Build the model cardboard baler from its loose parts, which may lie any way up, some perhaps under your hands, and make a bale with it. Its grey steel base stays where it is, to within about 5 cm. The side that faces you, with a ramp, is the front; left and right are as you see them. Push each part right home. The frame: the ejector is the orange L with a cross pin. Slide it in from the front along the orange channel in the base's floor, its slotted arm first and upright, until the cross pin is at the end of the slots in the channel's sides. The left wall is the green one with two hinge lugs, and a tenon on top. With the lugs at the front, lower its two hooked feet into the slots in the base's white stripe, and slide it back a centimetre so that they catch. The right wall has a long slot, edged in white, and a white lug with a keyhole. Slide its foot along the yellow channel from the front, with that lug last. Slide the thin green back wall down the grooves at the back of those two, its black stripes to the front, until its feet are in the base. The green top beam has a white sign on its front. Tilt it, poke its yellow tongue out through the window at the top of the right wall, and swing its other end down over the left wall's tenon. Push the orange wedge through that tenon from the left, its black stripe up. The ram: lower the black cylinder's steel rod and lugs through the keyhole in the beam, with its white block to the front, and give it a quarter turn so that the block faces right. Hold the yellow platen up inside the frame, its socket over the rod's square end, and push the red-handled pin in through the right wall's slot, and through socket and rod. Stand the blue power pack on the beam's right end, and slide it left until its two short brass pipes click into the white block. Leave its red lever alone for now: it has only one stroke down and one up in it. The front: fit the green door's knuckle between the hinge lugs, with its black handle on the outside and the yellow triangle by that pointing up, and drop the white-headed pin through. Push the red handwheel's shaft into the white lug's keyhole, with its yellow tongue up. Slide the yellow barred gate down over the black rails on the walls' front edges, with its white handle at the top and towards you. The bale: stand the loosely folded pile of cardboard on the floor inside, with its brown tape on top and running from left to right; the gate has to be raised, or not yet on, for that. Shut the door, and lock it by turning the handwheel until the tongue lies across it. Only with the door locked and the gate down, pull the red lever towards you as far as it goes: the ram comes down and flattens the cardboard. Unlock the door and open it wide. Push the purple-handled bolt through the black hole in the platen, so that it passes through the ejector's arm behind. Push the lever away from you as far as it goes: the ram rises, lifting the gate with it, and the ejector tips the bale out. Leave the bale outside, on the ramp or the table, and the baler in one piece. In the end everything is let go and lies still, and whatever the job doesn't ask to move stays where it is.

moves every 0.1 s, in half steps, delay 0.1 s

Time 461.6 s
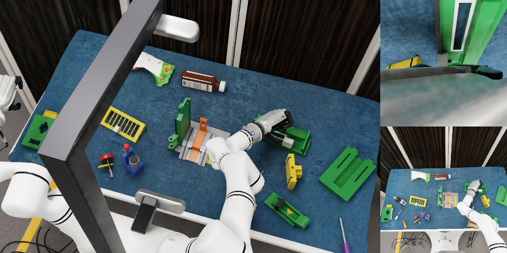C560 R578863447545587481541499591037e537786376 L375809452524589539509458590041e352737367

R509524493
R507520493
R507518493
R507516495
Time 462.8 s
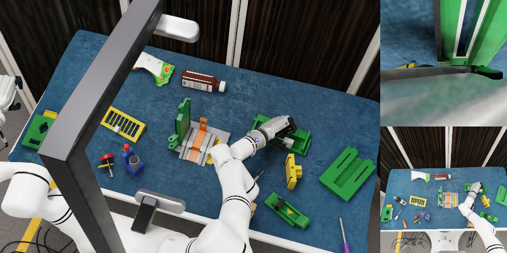C560 R581869446546587480541500591017e534792374 L375810452524589539509458590041e352737367

R498504498
R498504498
R498504498
R498504496
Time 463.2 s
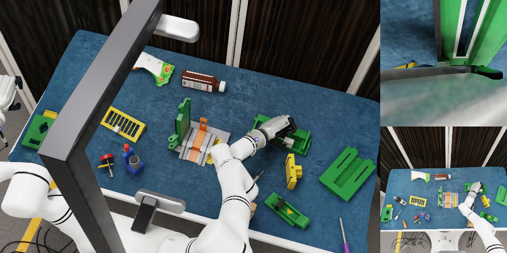C560 R582869446546587480541500591017e534792374 L375810452524589539509458590041e352737367

R498504496
R498504498
R498504498
R498504498
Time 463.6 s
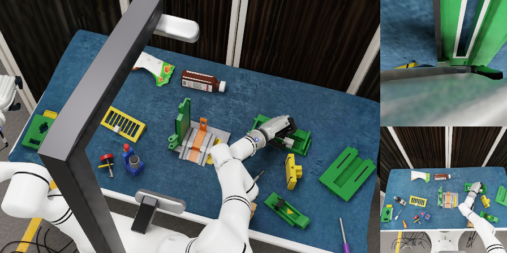C560 R581869446546587480541500591018e535791374 L375810452524589539509458590041e352737367

R498504498
R498504498
R498504498
R498504498
R498504498
R498504498
R498504498
R498504498
R498504498
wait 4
R500474500
R500446500
R491408505511502513490
R489378513522506520490
R479372512528504525490
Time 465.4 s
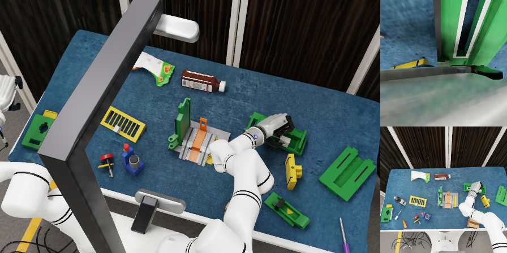C560 R577861444538591481540502592018e544781376 L375810452524589539509458590042e352737367

R465384507528502527490
R456402498525500528490
R458410494527498529490
R465424487527496529490
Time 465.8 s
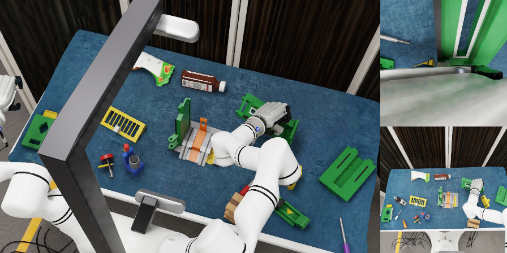C560 R566842444517599497540496591018e557764373 L375810452524589539509458590042e352737367

R467434485525494530490
R470446479523492530490
R470452479521492530490
R468462473519492532490
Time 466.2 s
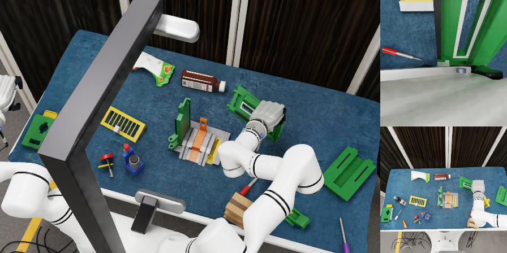C560 R557832440493599512537491593018e568757365 L375810452524589539509458590042e352737367

R468468473519490532490
R467478471519490532490
R465486469517492534490
R459496466513494535490
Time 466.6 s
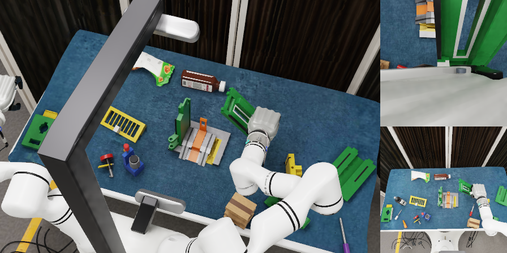C560 R548829433467592522533489594018e577757352 L375810452524589539509458590042e352737367

R457502466511494535490
R453510468511496535490
R447520467509498535490
R462516478504498522490
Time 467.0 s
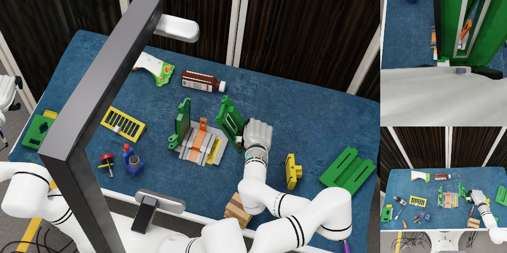C560 R538831426444579526531491595018e581764341 L375810452524589539509458590042e352737367

R464522481502500522490
R457526482506504527490
R458532478504502524490
R465532483502504522490
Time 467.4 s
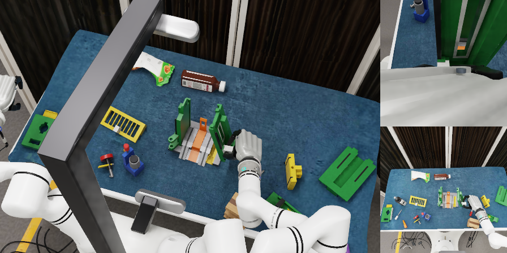C560 R528836421431567527532496594018e581775334 L375810452524589539509458590042e352737367

R473530489502504520490
R475530490502504518490
R486516495503502508490
R492514497501502506490e495514493
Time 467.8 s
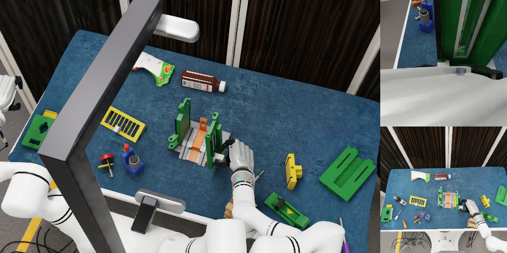C560 R522843418423557529535500594018e578785329 L375810452524589539509458590042e352737367

R494516499503502506490e495514493
R496518498503502506490
R496514498501500506490
R500506502
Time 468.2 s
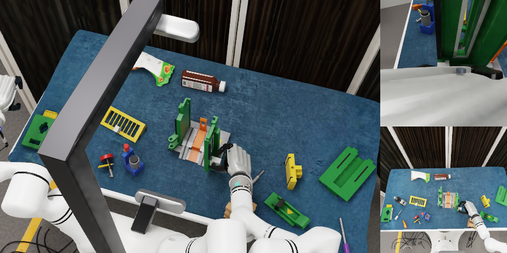C560 R520846418420553530535501594018e577788327 L375810452524589539509458590042e352737367

R502506502
R502508502
R502512500
R502512502
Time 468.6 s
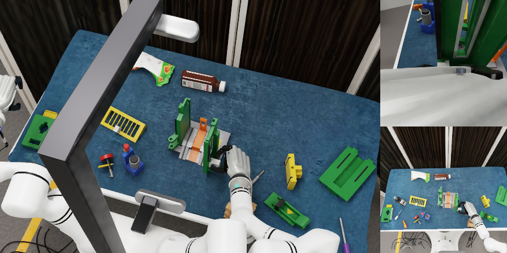C560 R520849417420552529535501594018e576789327 L375810452524589539509458590042e352737367

R504504502
R502498502
R504496502
R504496504
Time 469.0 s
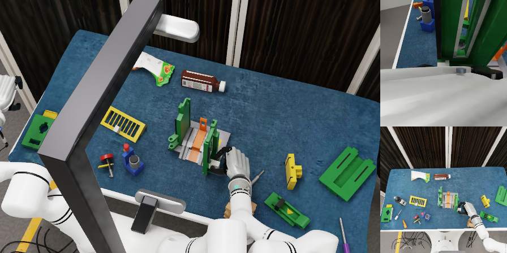C560 R519850417420552529535501594018e576790326 L375810452524589539509458590042e352737367

R504496504
R504496504
R504496504
R504496502
R504496502
R502496502
R502496502
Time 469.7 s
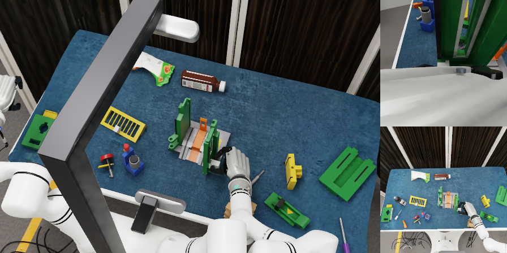C560 R520850417420552530535501594018e576790326 L375810452524589539509458590042e352737367

R502496502
R502496502
R502496502
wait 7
R500506500502502500490
R502512500
R502516498502502500490
R502516500
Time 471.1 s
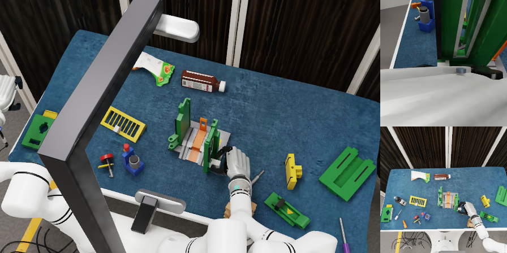C560 R520850418420551531536499593018e575792326 L375810452524589539509458590042e352737367

R500518500502504502490
R500516498
R498512498
R494506501
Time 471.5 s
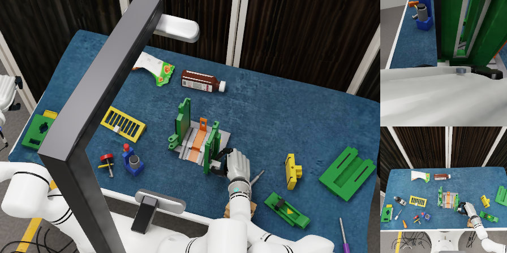C560 R520853418420550533538498593018e573794324 L375810452524589539509458590042e352737367

R492502501
R492502501
R492502501
R490502503
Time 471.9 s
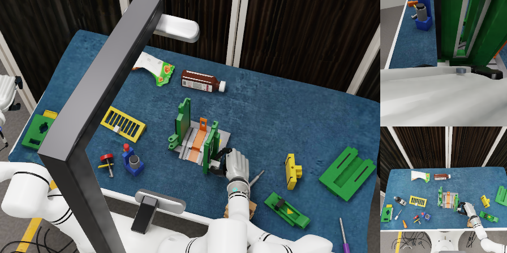C560 R520853418420550534538498593018e573795325 L375810452524589539509458590042e352737367

R492502501
R494502499
R494502499
R494502499
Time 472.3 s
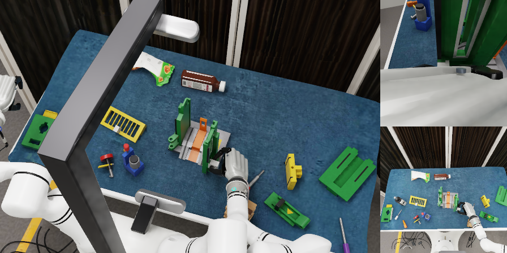C560 R519853419421551534538498592018e572795325 L375810452524589539509458590042e352737367

R494502499
R494502499
R494502499
R500500500
hold
R502500498
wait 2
R501502494
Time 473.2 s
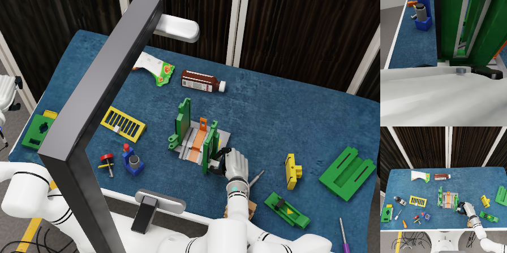C560 R519853419420550534538499592018e573795325 L375810452524589539509458590042e352737367

R499502488
R499502488
R501504492
R502506496
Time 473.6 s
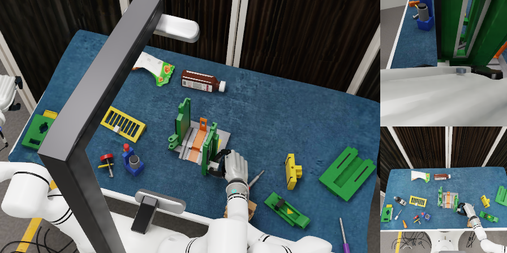C560 R519854417420550533538499593018e572795324 L375810452524589539509458590042e352737367

R504508498
R504508500
R504508500
R504508498
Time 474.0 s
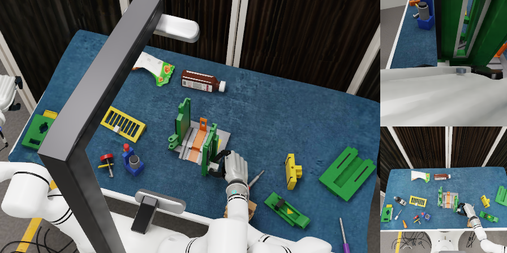C560 R519855417420550533537499593018e572796324 L375810452524589539509458590042e352737367

R504510498
R504510498
R504506500
R504504500
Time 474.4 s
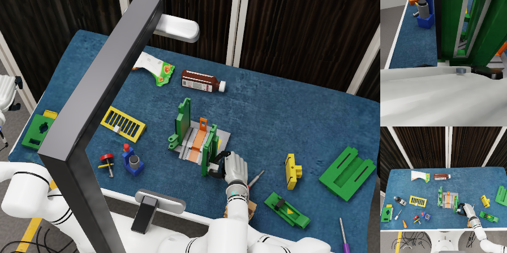C560 R519856417420550533537499593018e572796324 L375810452524589539509458590042e352737367

R504502500
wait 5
R504502498
R504504498
R504506498
R502508500
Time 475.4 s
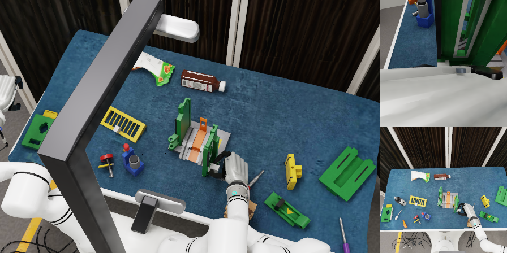C560 R519856417420550533538499593018e572797323 L375810452524589539509458590042e352737367

R500508500
R500508498
R502510498
R502512498
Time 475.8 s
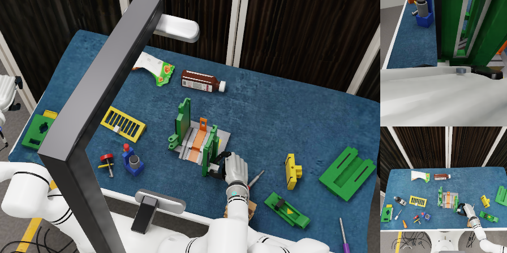C560 R519857417420550534538498593018e571797323 L375810452524589539509458590042e352737367

R502510496
R500500500500500500490
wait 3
R502502500
R502502502
R503502508
R507502513
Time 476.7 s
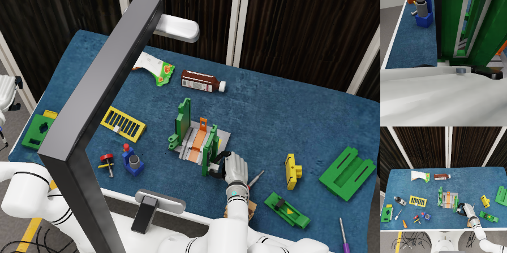C560 R519857418420550534538497593018e571798324 L375810452524589539509458590042e352737367

R505502511
R505502511
R505502512
R503502508
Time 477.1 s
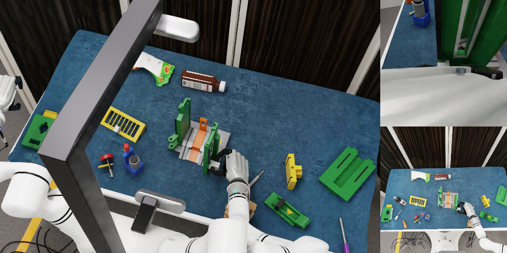C560 R520857420420550534538497593018e571797325 L375810452524589539509458590042e352737367

R503502508
R505502512
R505502511
R503502508
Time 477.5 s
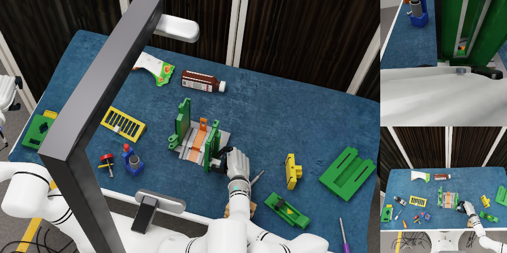C560 R521857422420550534538497593018e571797326 L375810452524589539509458590042e352737367

R505502511
R503502508
R505502511
R505502512
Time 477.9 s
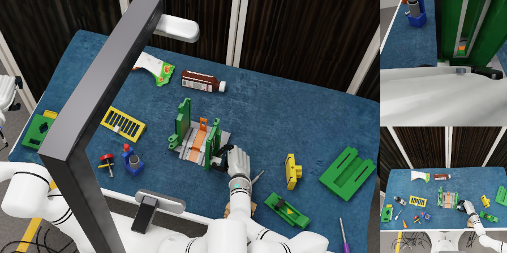C560 R521857424420550534538497593018e571797328 L375810452524589539509458590042e352737367

R503502508
R503502508
R505502512
R505502511
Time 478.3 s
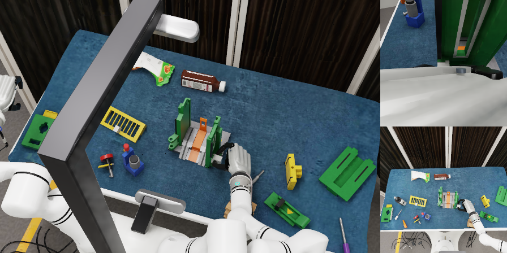C560 R522857426420550534538497592018e571797329 L375810452524589539509458590042e352737367

R503502508
R505502512
R503502508
R503502508
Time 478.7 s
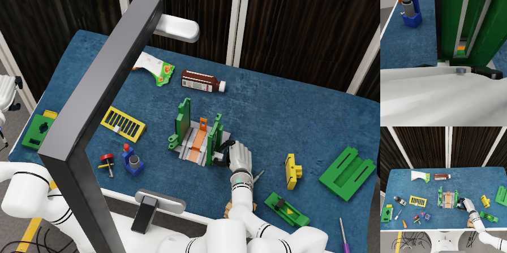C560 R523857428420550534538497592018e571796330 L375810452524589539509458590042e352737367

R505502512
R503502510
R500500500
R500500500
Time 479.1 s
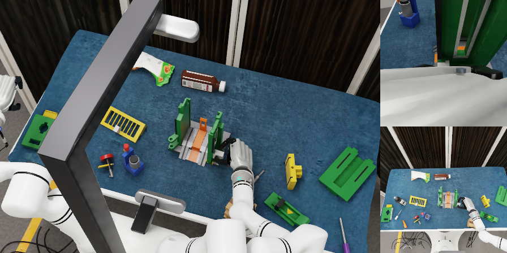C560 R523857429420550534538497592018e571796332 L375810452524589539509458590042e352737367

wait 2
R502500502
R502500504
R503500508
R505500512
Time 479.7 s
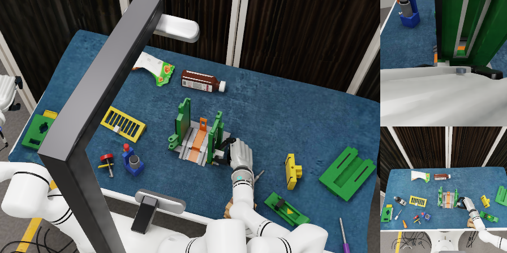C560 R524857430420550534538497593018e571796332 L375810452524589539509458590042e352737367

R507500515
R507500515
R505500514
R505500514
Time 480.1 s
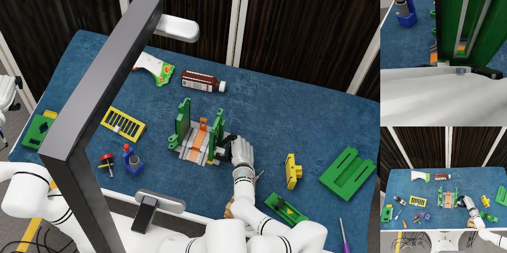C560 R525857432420550534538498593018e571795334 L375810452524589539509458590042e352737367

R505500512
R505500511
R503500508
R503500506
